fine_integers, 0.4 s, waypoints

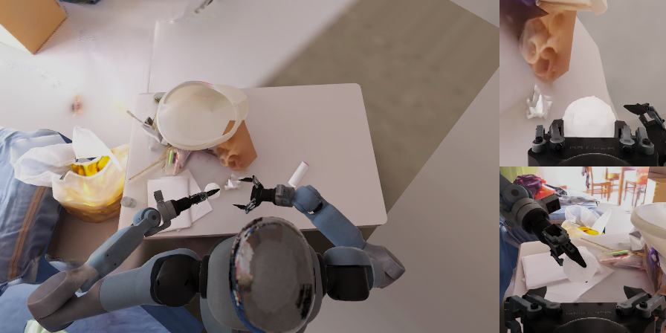R 297 86 177, 19 89 -42, 98 -21 0, 103. L 316 173 137, 46 -84 -30, -15 -41 90, 61. Camera 43 33 1218, 33 -1 -94, -1 -100 0
29677,8603,17683,-17105,-13742,-10931,10340,31566,17278,13743,19136,1594,5656,6140

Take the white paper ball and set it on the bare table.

29245,9806,17516,-16759,-13951,-10872,10340,31189,17138,13644,18961,1727,5511,1990
